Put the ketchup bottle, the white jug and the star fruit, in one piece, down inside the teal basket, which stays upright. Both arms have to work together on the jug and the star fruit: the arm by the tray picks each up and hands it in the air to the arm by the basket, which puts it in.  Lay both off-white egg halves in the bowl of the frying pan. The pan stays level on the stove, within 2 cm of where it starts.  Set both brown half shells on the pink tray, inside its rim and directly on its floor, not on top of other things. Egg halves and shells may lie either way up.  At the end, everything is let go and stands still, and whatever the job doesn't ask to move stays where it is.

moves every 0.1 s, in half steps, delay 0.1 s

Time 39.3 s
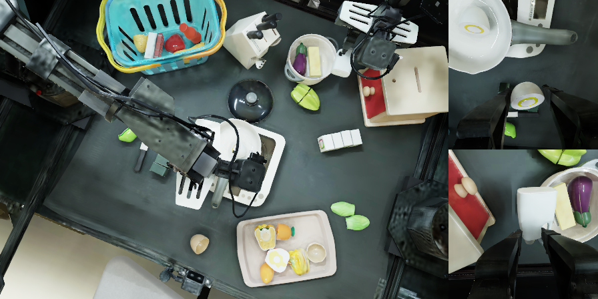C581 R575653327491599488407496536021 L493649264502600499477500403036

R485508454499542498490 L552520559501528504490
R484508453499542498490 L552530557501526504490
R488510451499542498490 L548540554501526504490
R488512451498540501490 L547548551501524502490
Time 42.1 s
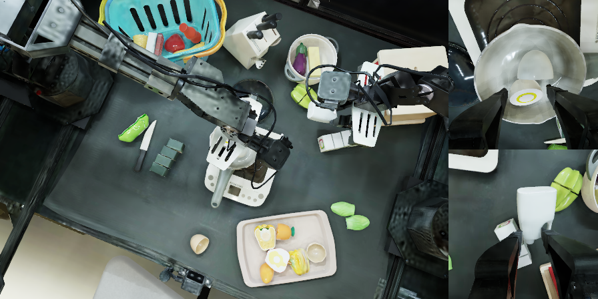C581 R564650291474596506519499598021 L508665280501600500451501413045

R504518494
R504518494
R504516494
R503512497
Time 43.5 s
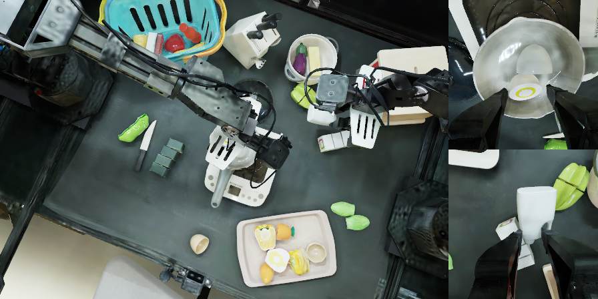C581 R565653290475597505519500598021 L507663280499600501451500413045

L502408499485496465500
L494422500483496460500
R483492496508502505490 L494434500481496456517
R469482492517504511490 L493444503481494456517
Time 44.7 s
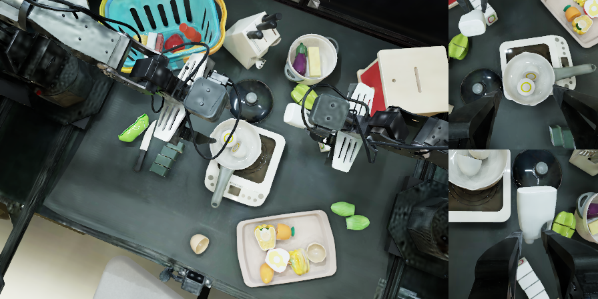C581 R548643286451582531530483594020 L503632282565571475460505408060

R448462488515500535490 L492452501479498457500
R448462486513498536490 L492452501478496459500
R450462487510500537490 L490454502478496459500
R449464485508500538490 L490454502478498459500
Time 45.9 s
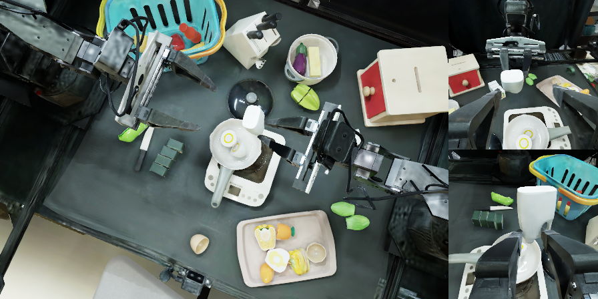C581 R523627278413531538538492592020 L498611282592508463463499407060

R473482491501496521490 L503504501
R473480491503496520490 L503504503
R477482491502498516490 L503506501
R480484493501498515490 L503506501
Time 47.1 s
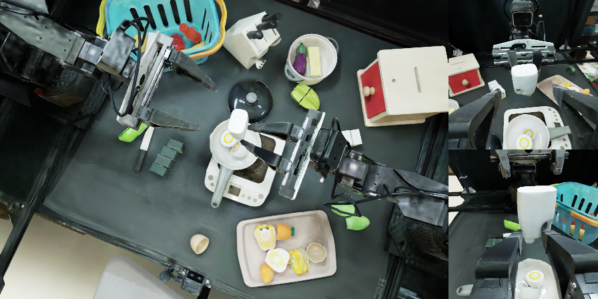C581 R515624276408512537537499593020 L499612282592508463463499407060

R491486499
R493486498
R496488500
R497492499
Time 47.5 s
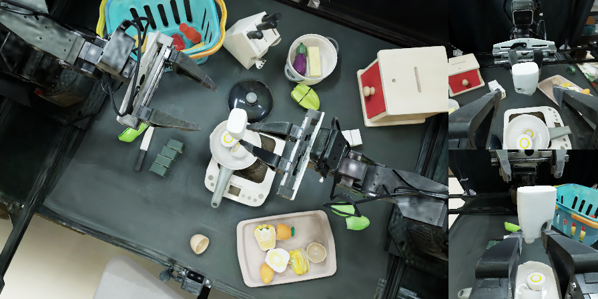C581 R514623276408511537537500593020 L499612282592508463463499407060

R498496501
R498496501
hold
hold
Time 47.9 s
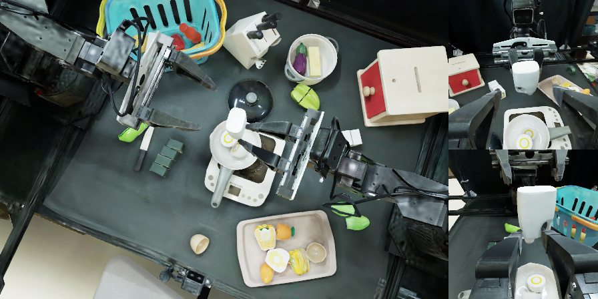C581 R514622276407510536537499593020 L499612282592508463463499407060

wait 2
L517506489496498491500
L536514482495494482500
L528508483494496485500
L527506481496498491500
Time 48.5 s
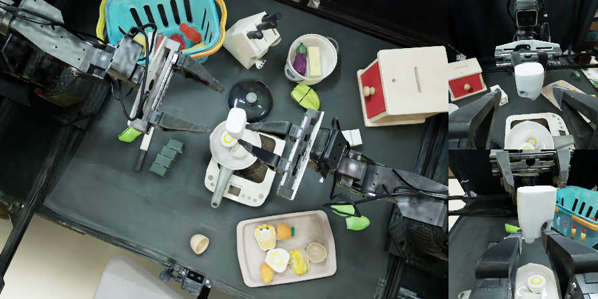C581 R514622276407510536537499593020 L503613281594502465465499406060

L528502483498498494500
L532496482500500494500
L525490482500500494500
L522488485
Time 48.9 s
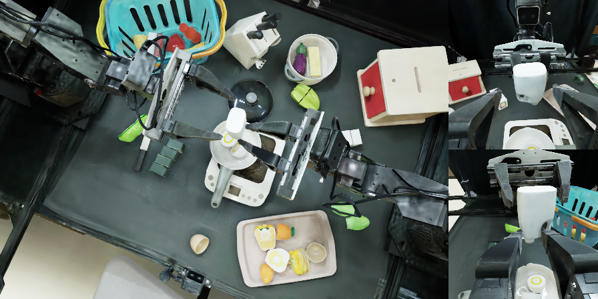C581 R514622276407510536537499593020 L507616280594500467467499406060

L520486486
L518486485
L516486485
L517486487
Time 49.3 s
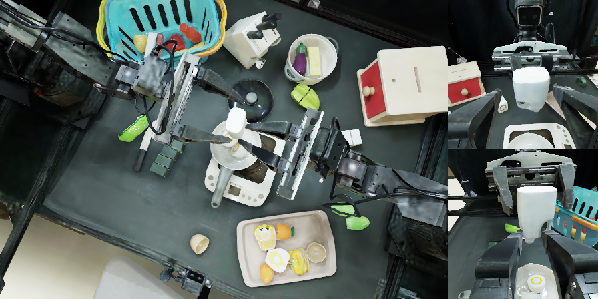C581 R514622276407510536537499593020 L511616278594500467467499406060

L517486487
L511486489
L505486492
L504486494
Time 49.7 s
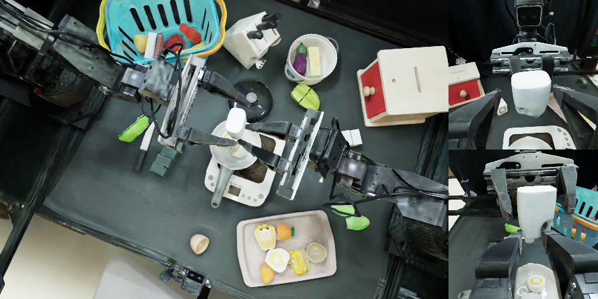C581 R514622276407510536537499593020 L513616277594500467467499406060

L502486493
L502484495
L502484495
L500488496499502496460
L500492496499502498460
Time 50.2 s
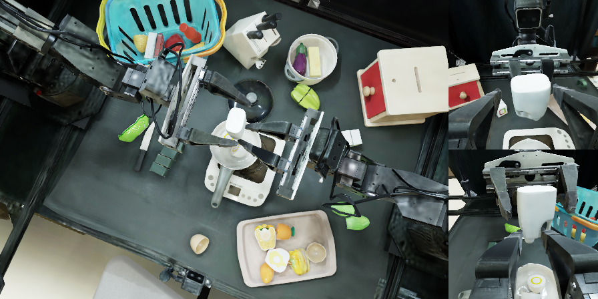C581 R514622276407510536537499593020 L513616277594499467467500406054

L499494498499502498460
L500494500499500498462
L500494500499500498462
L500494500497500499462
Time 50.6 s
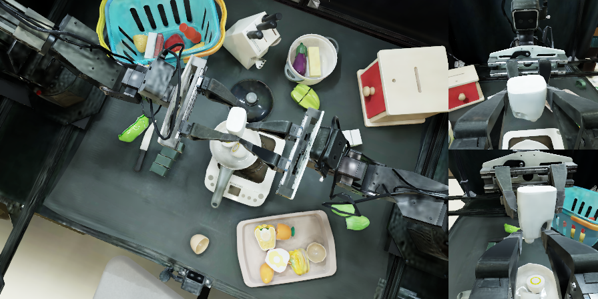C581 R514622276408510537537499593020 L513615277594498466466500406039

L501494502
L500494500
hold
L500496500
hold
L500496500
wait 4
R501502497500498500514
R501502497500500500507
R500500500500500500505
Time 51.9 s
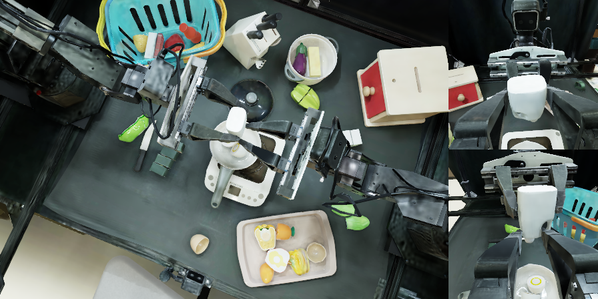C581 R514622276407510536536499593025 L513614276594497466466499406039

L498506501
L498506501
L498506501
R500500500 L500500500500500500490
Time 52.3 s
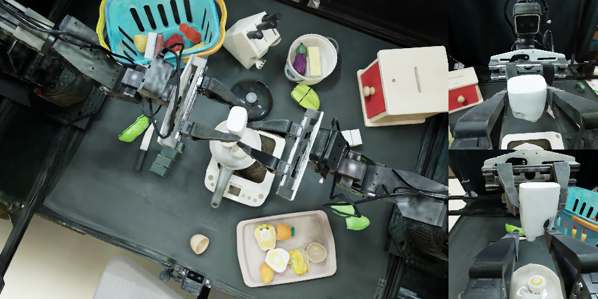C581 R514622275407510536536499593027 L513614276594497466466499406039

hold
hold
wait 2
R522498491 L489508515514498508490
R543496484 L476516533527498515490
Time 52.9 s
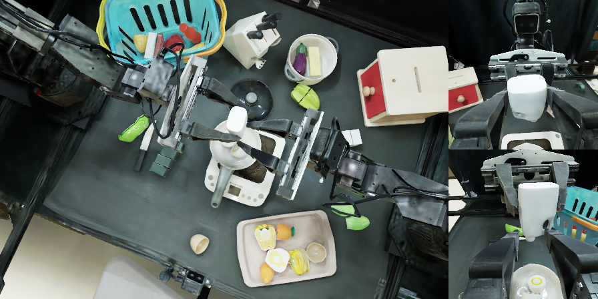C581 R514622275407510536536499593027 L513614276594497466466499406039

R563498480499500496533 L466524547536496523490
R575502482497502493533 L463532555540496527490
R570524505492508479521 L460534554540498527490
R566542528488512468500 L460536554541498529490
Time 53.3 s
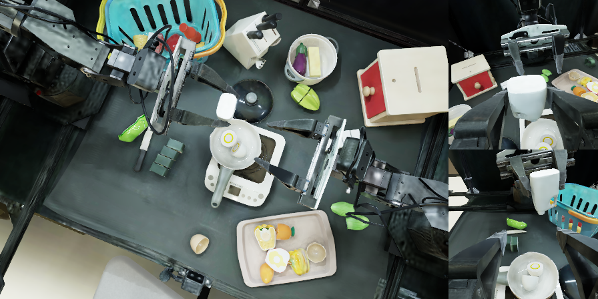C581 R523621272408513536536499593058 L508615284594515469467515407039

R559554542483516461500 L460536554541498529490
R558558544483518460500 L462534551537498531490
R553554544481516460500 L463526550535498530490
R550548547481516460500 L467522553537498529490
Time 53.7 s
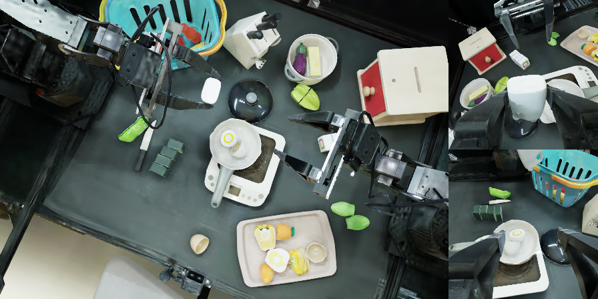C581 R533630277416537541544499590060 L501620293589537475463531412039

R549544550481516462500 L467522553539500528490
R548542548481516462500 L466522556537502529490
R547544546479516463500 L465522554535504531490
R547546546478516464500 L464522552532504533490
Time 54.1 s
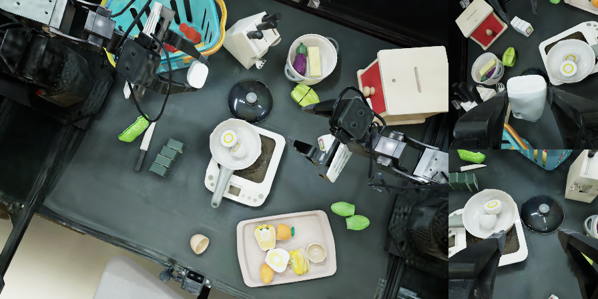C581 R542638285432560543551497586060 L494624302581556485456544422039

R548546548474518465500 L464522552530506534490
R547546546474516465500 L464522552529508536490
R547546546475516467500 L462520553525508538490
R549544545475516467500 L462522553523510538490
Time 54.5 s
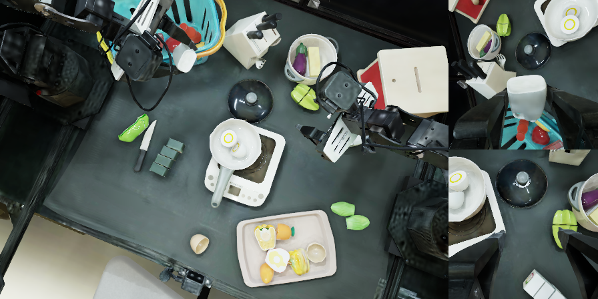C581 R550647292452579537558497581060 L487627312568573495443549434039

R549544545473514468500 L462526553521512539490
R550544547471514468500 L460526554517514540490
R547540544470514473500 L459526554514516542490
R543536539472512476500 L459526554510516543490
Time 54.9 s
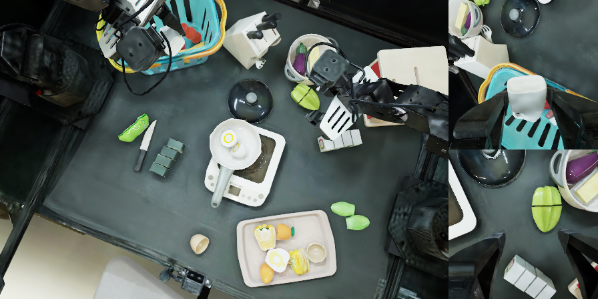C581 R558655299472592526564498577060 L480630321550587501427543447039

R527520526484508485500 L458526552506516545490
R514506514493504494500 L458526552504518544490
R503496507 L472518534500510528490
R502494506 L475516529495510526490
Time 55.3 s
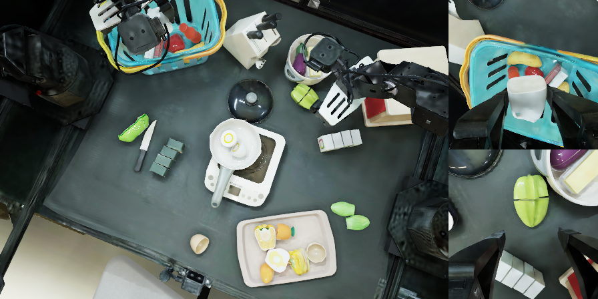C581 R562659303480596518567500574060 L473633331528596502413527458039

R501496504 L476516528493512526490
R501496504 L473516531492510524490
R501496504 L481514522494508519490
R503498503 L482514515493508515490
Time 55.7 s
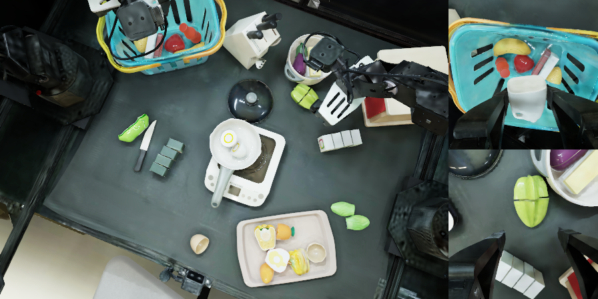C581 R562659303481596518567500574060 L469635337516599499408515464039

R503498503 L485512512492508514490
L486510514492504514490
L487510511492504514490
L489510511493504511490
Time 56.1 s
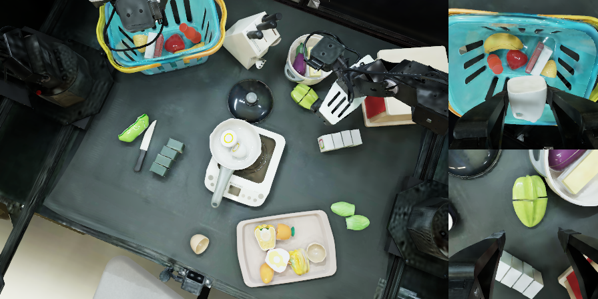C581 R562659303481596518567500574060 L467636339509599496406508468039

L489510511493504511490
L489508511493504511490
L493506505495504508490
L496506500496502506490
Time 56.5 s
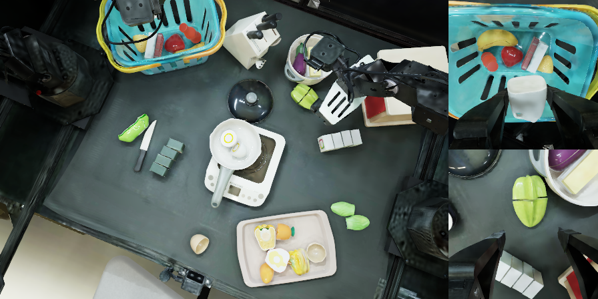C581 R562659303481596518567500574060 L466637342505600494405503470039

L499504496
L499504498
L499504498
L499506496
L497504499
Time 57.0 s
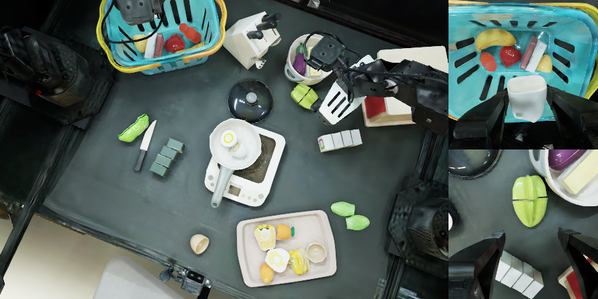C581 R562659303481596518567500574060 L465637342504600493404502471039

hold
hold
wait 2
R497510503501498502500 L495520493502500499490
R495520508501496504500 L489540487504498500490
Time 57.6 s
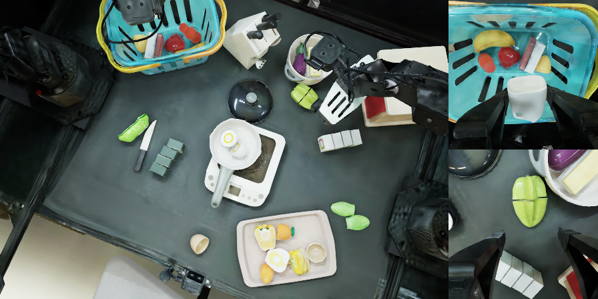C581 R562659303480596518567500574060 L465638342503600493404501471039

R495534510501496504500 L480562480508498503490
R497548508501496502500 L476570475510500505490
R499554503 L477574474508502503490
R500556500 L476576477508500503490
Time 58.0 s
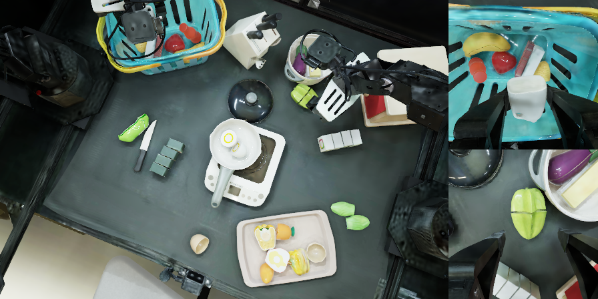C581 R560662307476595521565500576060 L463647339502600497405501470039

R499556498 L482574486505500502490
R499554496 L488574490
R500550496 L489564493
R500546496 L489554493
